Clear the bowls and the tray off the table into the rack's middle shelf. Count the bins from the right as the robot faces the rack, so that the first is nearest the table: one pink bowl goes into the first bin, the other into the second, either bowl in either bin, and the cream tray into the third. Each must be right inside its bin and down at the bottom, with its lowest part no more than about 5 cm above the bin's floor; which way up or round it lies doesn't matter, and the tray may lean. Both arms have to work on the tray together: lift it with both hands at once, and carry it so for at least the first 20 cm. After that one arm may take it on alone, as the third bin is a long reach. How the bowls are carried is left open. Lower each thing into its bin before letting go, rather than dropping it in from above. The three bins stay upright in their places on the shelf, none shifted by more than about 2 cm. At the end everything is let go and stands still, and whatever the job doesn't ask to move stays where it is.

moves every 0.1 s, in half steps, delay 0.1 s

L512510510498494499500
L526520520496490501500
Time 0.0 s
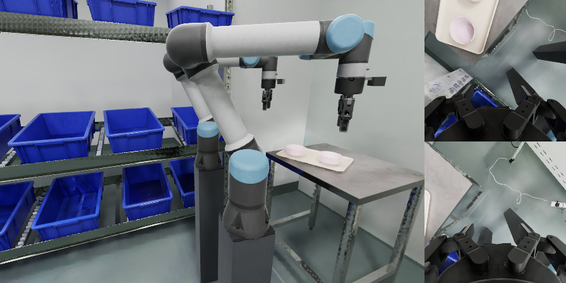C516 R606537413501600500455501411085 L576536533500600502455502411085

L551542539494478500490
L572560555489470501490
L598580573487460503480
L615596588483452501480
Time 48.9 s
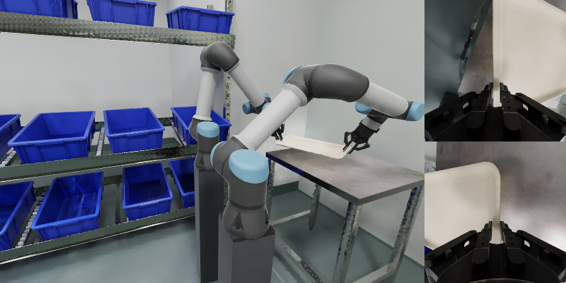C516 R682587510469590530564543437015 L608586562535588467563452439013

R431396522503486503490 L402384485485486486490
R424394527503484503490 L392382484484484483490
R417394529503482503490 L385382482484482483490
R410398531503482503490 L379386481484482483490
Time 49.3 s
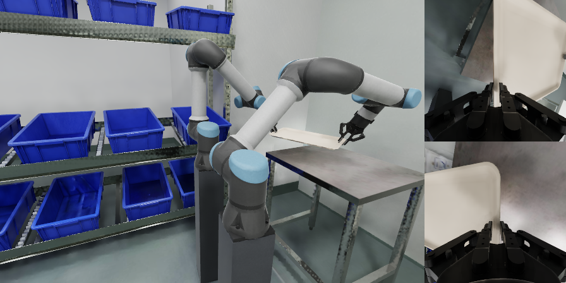C516 R674575513466589529567545441015 L597572561542583464563445445011

R405404534503480505490 L375390480484480481490
R401410537503480505490 L369396480484480481490
R398416538505480505490 L365400479484480481490
R393422541505480505490 L363406478486480482490
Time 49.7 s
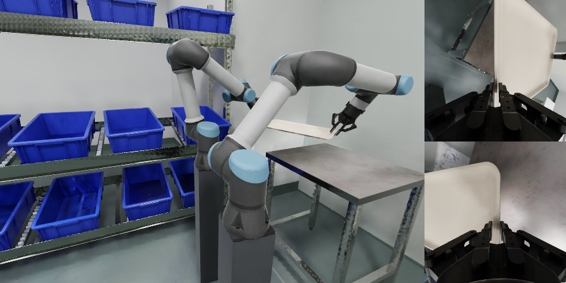C516 R663563517462588528571547447015 L583558559551577463562437454010

R391426542505478505490 L361410478486478482491
R391432540505480505490 L363418478488478482491
R392438538503480505490 L367422479488480482491
R403448535503482505490 L383434482490482483491
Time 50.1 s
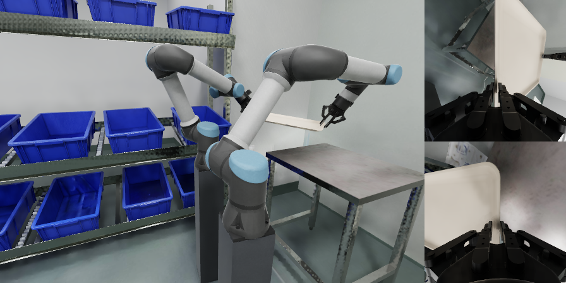C516 R650554522458587526574549454015 L566546557560571464561430463008

R412456532503484503490 L395442483490484483492
R431468524501486502490 L417456485492488483492
R447476518501490502490 L435466488492490485492
R466486511501494502490 L459478491494494490514
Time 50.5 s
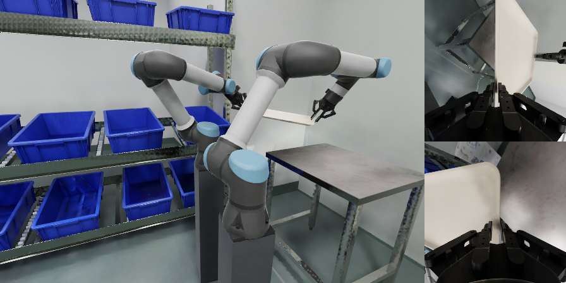C516 R639548526455586524576551460015 L553538555568565465558424470008

R479494507 L477486494496496493508
R489498503 L493492494497498497508
R496502501 L502496494499498498509
R498504499 L510504493498500499506
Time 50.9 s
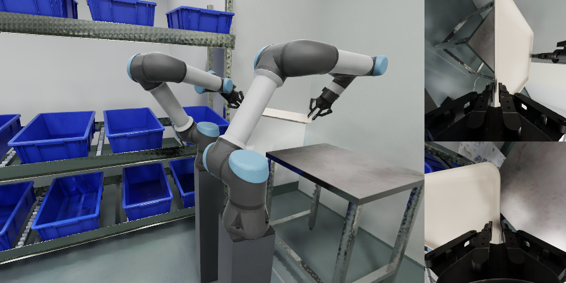C516 R636546527454586523576552462015 L549536554571562466555422472015

R498504499 L515510490
L520514489
L522518487
L522518489
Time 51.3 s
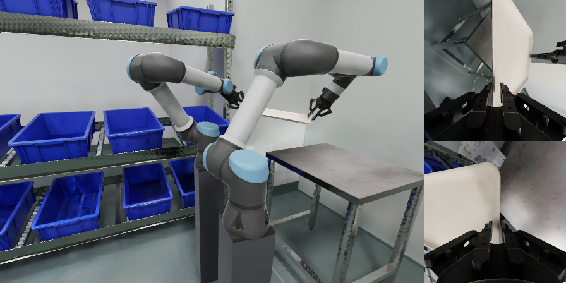C516 R636546527454585523576552462015 L551537553571562466555421473016

L519516491
L514512494499500498500
L509510496497500495500
L505506497494500486500
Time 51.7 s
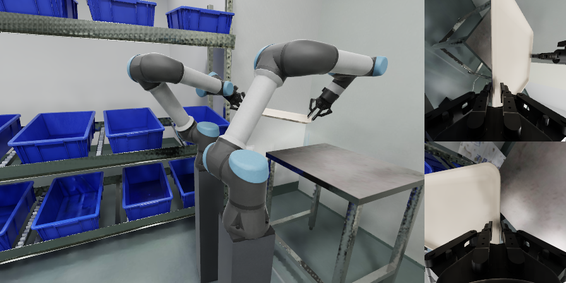C516 R636546527454585524576552462015 L553538552571561466555421473016

L502502499487500478500
L500500500484500469500
L498500501483500464500
L496502501485500471484
